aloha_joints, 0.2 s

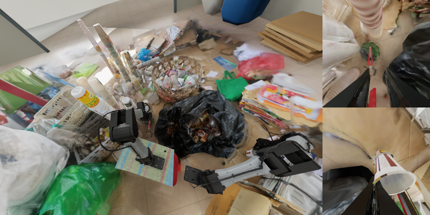R joints -52 159 127 -70 -1 32, 282 -524 148, -12 19 -98, -99 -11 10, 5. L joints 27 107 46 -12 3 8, 306 314 201, 28 8 -96, 32 -95 1, 37. Camera 56 0 966, 43 26 -87, 29 -95 -14
[0.464, 1.870, 0.804, -0.212, 0.051, 0.133, 0.37, -0.909, 2.783, 2.213, -1.225, -0.020, 0.560, 0.05]

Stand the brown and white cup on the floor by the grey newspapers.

[0.464, 1.870, 0.804, -0.212, 0.051, 0.133, 0.38, -0.908, 2.762, 2.185, -1.206, -0.021, 0.559, 0.00]
